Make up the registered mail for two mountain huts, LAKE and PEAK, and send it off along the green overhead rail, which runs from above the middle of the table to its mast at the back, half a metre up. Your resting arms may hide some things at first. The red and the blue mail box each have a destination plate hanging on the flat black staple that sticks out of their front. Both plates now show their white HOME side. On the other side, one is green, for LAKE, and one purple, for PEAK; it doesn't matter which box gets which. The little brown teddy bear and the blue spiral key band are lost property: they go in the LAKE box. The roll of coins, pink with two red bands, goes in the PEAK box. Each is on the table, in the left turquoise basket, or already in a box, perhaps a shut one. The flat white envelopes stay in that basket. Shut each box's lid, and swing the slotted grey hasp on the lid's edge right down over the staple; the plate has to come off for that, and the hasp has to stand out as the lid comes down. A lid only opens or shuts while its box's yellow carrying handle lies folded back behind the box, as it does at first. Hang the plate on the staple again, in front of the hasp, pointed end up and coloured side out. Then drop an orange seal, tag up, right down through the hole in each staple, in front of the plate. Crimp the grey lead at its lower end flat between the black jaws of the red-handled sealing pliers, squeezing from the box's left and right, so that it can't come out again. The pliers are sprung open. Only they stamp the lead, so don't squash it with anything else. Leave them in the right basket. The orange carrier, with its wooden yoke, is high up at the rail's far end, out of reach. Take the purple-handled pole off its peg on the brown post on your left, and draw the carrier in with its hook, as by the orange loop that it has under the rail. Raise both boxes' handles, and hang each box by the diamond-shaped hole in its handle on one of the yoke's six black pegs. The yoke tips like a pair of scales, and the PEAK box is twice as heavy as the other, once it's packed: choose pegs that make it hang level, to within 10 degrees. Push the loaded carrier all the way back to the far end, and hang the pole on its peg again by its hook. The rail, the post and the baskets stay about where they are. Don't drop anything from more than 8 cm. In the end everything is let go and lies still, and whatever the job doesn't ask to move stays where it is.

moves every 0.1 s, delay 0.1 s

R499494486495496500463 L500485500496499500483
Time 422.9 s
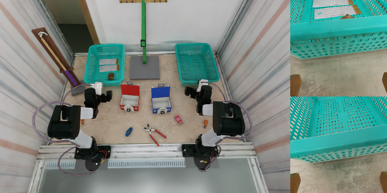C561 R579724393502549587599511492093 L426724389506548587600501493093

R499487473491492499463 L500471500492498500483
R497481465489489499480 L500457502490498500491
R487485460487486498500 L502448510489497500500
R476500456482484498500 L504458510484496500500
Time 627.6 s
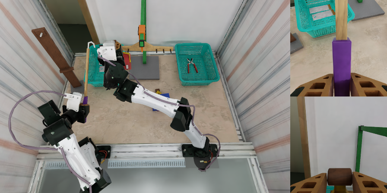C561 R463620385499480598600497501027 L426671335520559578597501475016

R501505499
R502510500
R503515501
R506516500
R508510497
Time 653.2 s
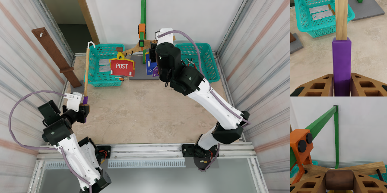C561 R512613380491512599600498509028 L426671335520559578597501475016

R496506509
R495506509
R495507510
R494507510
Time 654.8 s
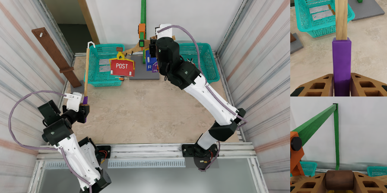C561 R512616388490513599600499510028 L426671335520559578597501475016

R498501504
R499500504
R499500504
R499500503
hold
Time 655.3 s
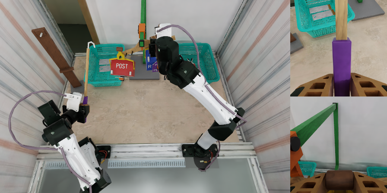C561 R512616389491513599600498509028 L426671335520559578597501475016

hold
hold
hold
hold
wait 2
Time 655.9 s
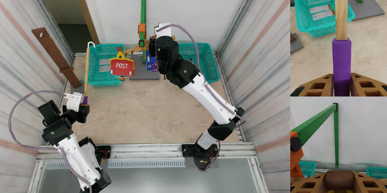C561 R512616389491513599599498510028 L426671335520559578597501475016

R500504499
R501508499
R500511499
R499515499
R500517498
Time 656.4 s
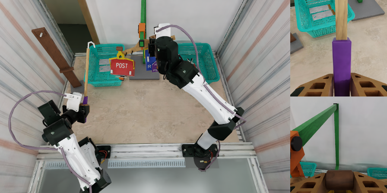C561 R511617390491511599600498510028 L426671335520559578597501475016

R500519496
R499520496498500498490
R498522496497500497490
R498524497496500497490
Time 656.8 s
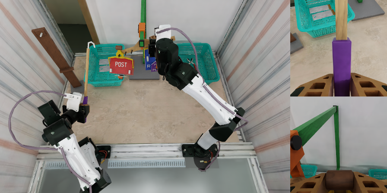C561 R511617390491509599600500509028 L426671335520559578597501475016

R499524497496500496490
R499523497495500496490
R499522496495500496490
R499522496495500496490
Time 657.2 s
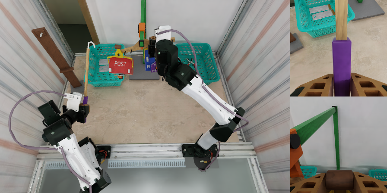C561 R511618391491508599600501509028 L426671335520559578597501475016

R499522496495500495490
R499522496495500495490
R498520496495500495490
R498516497496499496490
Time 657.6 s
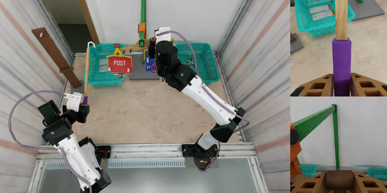C561 R511620390492509599600500508028 L426671335520559578597501475016

R499513497496500497490
R500510498497500497490
R501508499497500498490
R501507499497500498490
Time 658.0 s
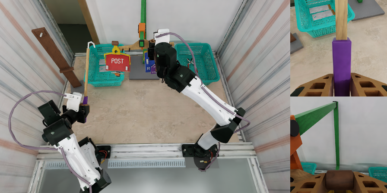C561 R511622390491510599600499509028 L426671335520559578597501475016

R501506499498500498490
R502505500
R502504500
R502503501
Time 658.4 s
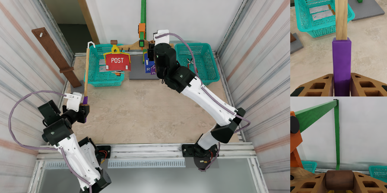C561 R510622389491511599600499510028 L426671335520559578597501475016

R502503501
R502503501
R502502501
R502502501
R501502501
R501502500
hold
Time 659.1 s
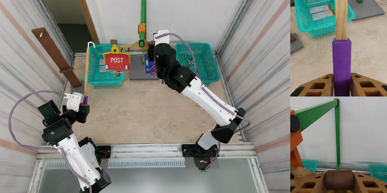C561 R510623389490512599599499510028 L426671335520559578597501475016

hold
hold
hold
hold
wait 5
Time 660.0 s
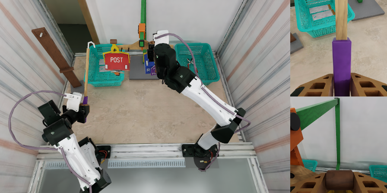C561 R510623389490512599599498511028 L426671335520559578597501475016

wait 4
R500498500
R498497500
R498497501500501500514
R499497501500501500514
R500497502500502500511
R496491502502499503500
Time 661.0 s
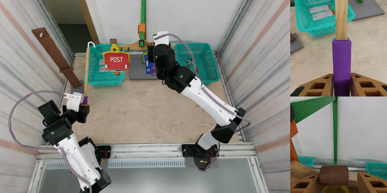C561 R511625389493515599600495508040 L426671335520559578597501475016

R495489502503499504500
R495488502503499504500
R495489502503499504500
R494490502503498504500
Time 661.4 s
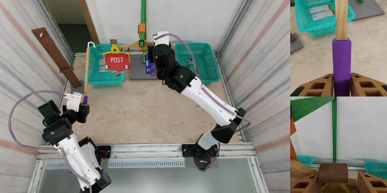C561 R512624389493514599600495508040 L426671335520559578597501475016

R494494503502498503500
R493497503502499502500
R496497489501499502500
R498498475
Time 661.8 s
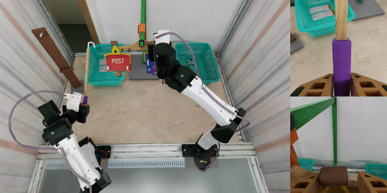C561 R511623389493513599600497508040 L426671335520559578597501475016

R502498462 L514502497
R509498454501499501500 L526506493499499501490
R515499466 L523503494501497500490
R515500478 L498498503503484499490
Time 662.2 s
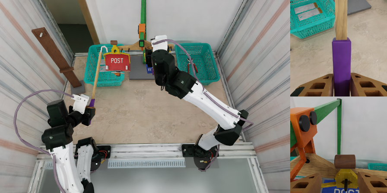C561 R510620377489510599599498511040 L440674329536562570589501454016

R521509481501498501500 L486498515503471499490
R515514485500497500500 L489497515504475500490
R521516477502492501500 L506498510505481499490
R516503479504491504500 L493499516505474500490
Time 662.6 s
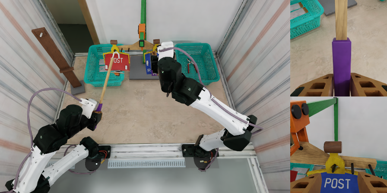C561 R515624374490510599599497510040 L444674328534562571590500457016

R523509482506485504500 L501502513505475501490
R527511487508480506500 L505502512506476500490
R520513491507481504500 L504499510507480500490
R518511490508478505500 L508499510507482500490
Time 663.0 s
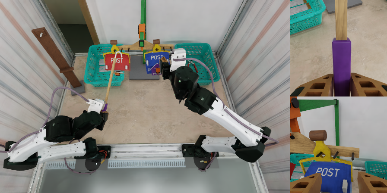C561 R528629370480504598598500520040 L452678328525564572594501467016

R514511488510474505500 L510499510507484499490
R509515490508477503500 L509498507507489500490
R510514486509475503500 L515499507507491500490
R508511484511470505500 L519498507508491499490
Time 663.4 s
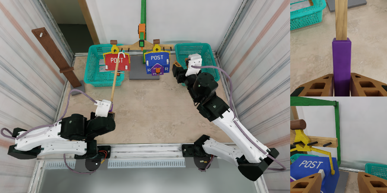C561 R538634370467497594594502534040 L457680328519565574597501474016

R507513485509474503500 L517497507508493500490
R507512481510472504500 L523497506508493499490
R502510477511467505500 L526496507508494497490
R503511480509471505500 L522494507508494497490
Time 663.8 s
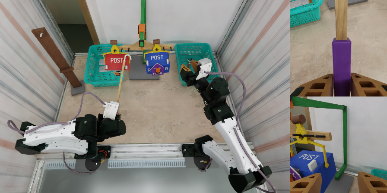C561 R549639371455489589589502545040 L465685328514566574597505477016

R502511478508471505500 L522491508509495496490
R496508474509469504500 L521489508509495496490
R503511476509472504500 L522488508509496496490
R498508478507476502500 L517488508509496496490
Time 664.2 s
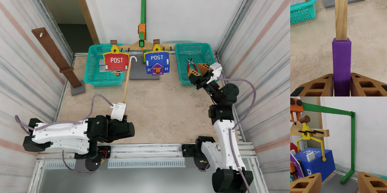C561 R555641368443479580581501558040 L471687328513566574598505479016

R489506481504480501500 L513487512509497497490
R486502482502485500500 L511486515509497497490
R489505486499490500500 L511486517509497498490
R492508490498493500500 L509487516508497500490
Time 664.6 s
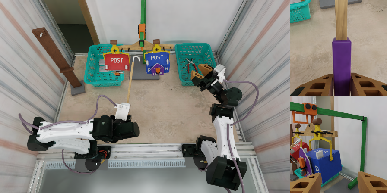C561 R553641366433476570572498569040 L475687330514565575598501480016

R494510493496495500500 L507487516508498501490
R496510495496497501500 L505487516508498501490
R498507497497498501500 L504488516507498501490
R500505499 L505488516507499501490
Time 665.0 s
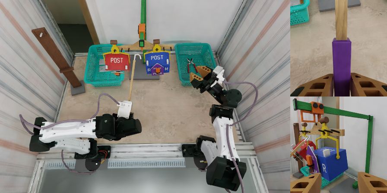C561 R552643364430477567569500572040 L477687333514564576598501481016

R501503501 L505489515506499501490
L505490511506499501490
L503491508505499501490
L502491506505499501490
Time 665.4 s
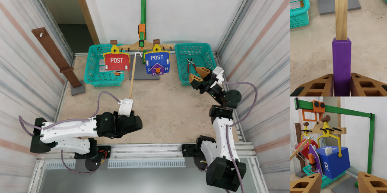C561 R551643364430477567569501573040 L478686334514563576598502481016

L501490506505499501490
L501490506505499501490
L501491506505499501490
L500492506505498501490
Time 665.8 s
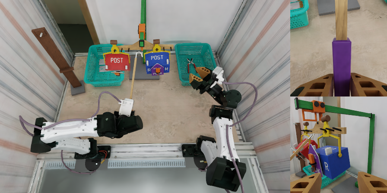C561 R551643364430477567569501573040 L479686334515563576598502480016

L499493506504498501490
L498495505504498501490
L498496503503499500490
L498498502
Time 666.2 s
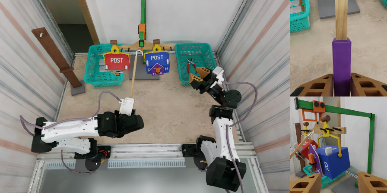C561 R552643364430477567569501572040 L479684336513560579598503481016

hold
hold
hold
L499501499
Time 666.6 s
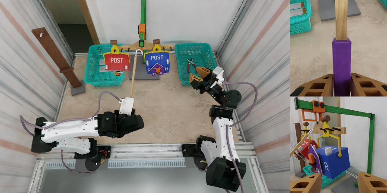C561 R552643364430477567569501572040 L479683336513559579598503481016

L498501499
L498501499
L498501499
L499501499
L499501499
L499502499
L499502499
L499502499
L499502500
L499503500
L500502500
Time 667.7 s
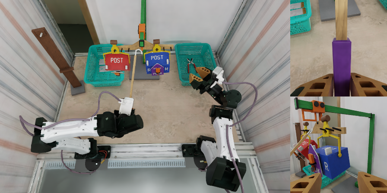C561 R552643364430477567569501572040 L478684336513559579598503481016

hold
hold
hold
L501500504
L501500508
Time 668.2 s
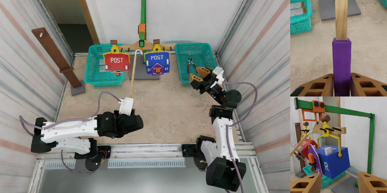C561 R552643364430477567569501572040 L478684337513559580598503482016

L501500512
L502500512
L504501511
L505500510498503500490
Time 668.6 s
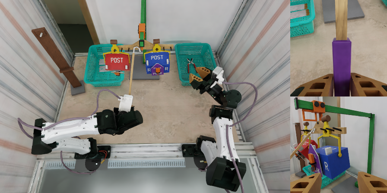C561 R552643364430477567569501572040 L477684341511559580599504484016

L506501511498503500490
L506501512498503500490
L507501516498503499490
L508501519498503499490
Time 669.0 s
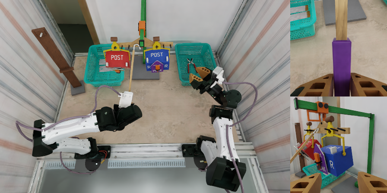C561 R552643364430477567569501572040 L476683345510559580599505484016

L509501522498503499490
L510502524498504499490
L512502528498504499490
L513502533498504498490
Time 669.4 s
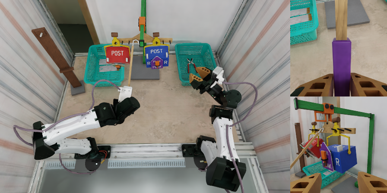C561 R552643364430477567569501572040 L475683354508559580599505486016

L515501536499504498490
L517499538499505497490
L519496538499506497490
L520492540500507496490
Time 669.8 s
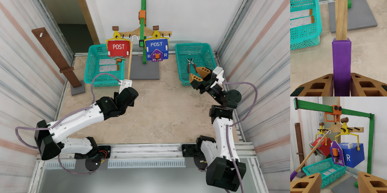C561 R552643364430477567569501572040 L474686364506561579599507488016

L521490540500507496490
L521490541500507496490
L521491541501507496490
L520491541501508496490
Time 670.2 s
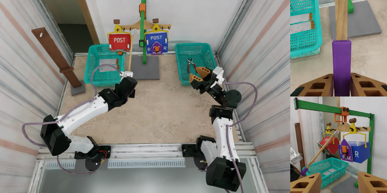C561 R552643364430477567569501572040 L474685376505562579599507488016

L520491541501508496490
L520491542501508496490
L521491543501507496490
L521491543502507496490
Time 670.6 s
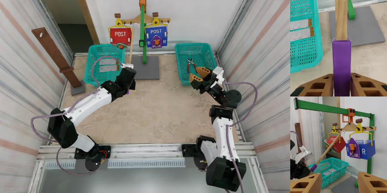C561 R552643364430477567569501572040 L475685388505562578599506488016

L520492544502507496490
L519492544502507496490
L518492545502507496490
L519492544502507495490
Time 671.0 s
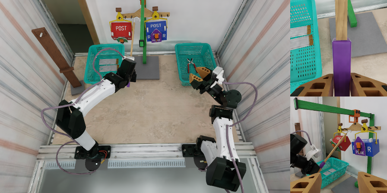C561 R552643364430477567569501572040 L476684402506563578599506488016

L519492544502507496490
L519492544502507496490
L517493544502507496490
L515495541501506497490
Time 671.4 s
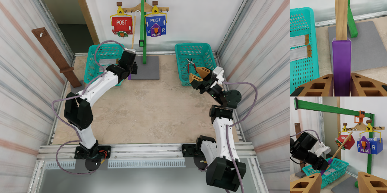C561 R552643364430477567569501572040 L477683413508561579599505487016

L514498530500506497490
L513500524499506498490
L513502521499506498490
L513502517499506498490
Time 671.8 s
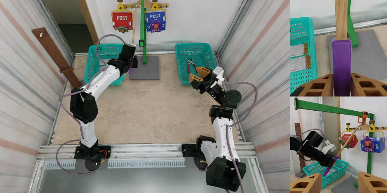C561 R552643364430477567569501572040 L478681422509560580599504486016

L512504517499505498490
L511505516498505498490
L511504517498505498490
L511505514498505499490
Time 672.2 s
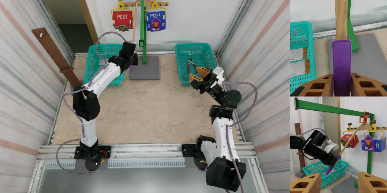C561 R552643364430477567569501572040 L478681426509560579599504486016

L511505512498505499490
L511505512498505498490
L511506513498505498490
L510506514499505498490
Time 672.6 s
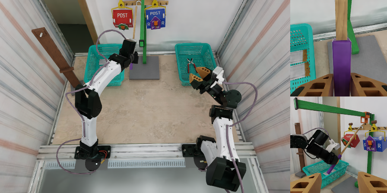C561 R552643364430477567569501572040 L478681428509560579599504486016

L510506513499505499490
L510506510499505499490
L511506508498505498490
L511506506498505498490
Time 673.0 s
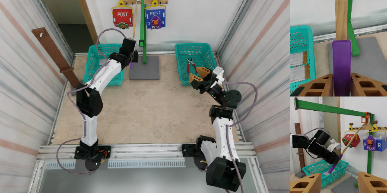C561 R552643364430477567569501572040 L478681429509560579599504486016

L511506506498505498490
L510507506499505498490
L510507506499505498490
L509507505499504499490
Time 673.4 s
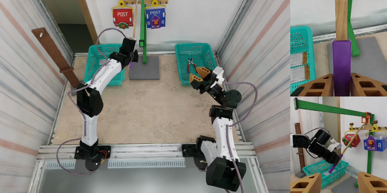C561 R552643364430477567569501572040 L479682430510561579599504484016

L508504504499503499490
L505502502
L502500500
hold
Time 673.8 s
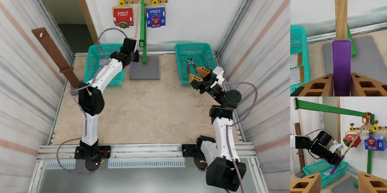C561 R552643364430477567569501572040 L481683431513561578598503482016

L499499499
L499499499
L499498499
L499498499
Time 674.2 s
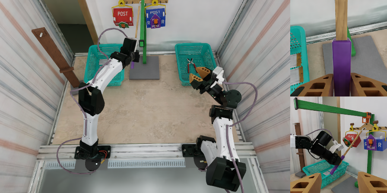C561 R552643364430477567569501572040 L481683431513561578598503481016

hold
hold
hold
hold
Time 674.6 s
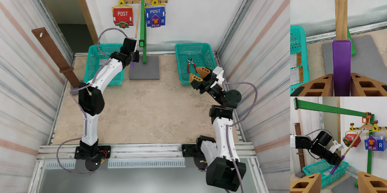C561 R552643364430477567569501572040 L481683431513562578598503481016

hold
hold
L500498500
L500498500
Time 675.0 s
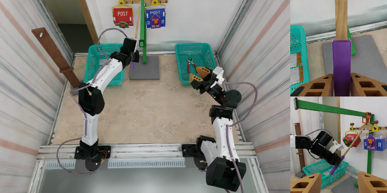C561 R552643364430477567569501572040 L481683431513562578598503481016

L500498500
hold
hold
hold
